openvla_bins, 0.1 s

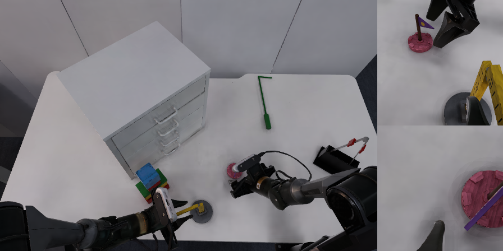R 184 175 867, -30 -1 95, 85 -46 26, 84. L -9 243 717, 80 -5 59, 38 81 -44, 33. Camera 892, -1 -48 -88

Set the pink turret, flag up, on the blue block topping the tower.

126 127 134 128 128 128 218 128 128 128 128 128 128 0
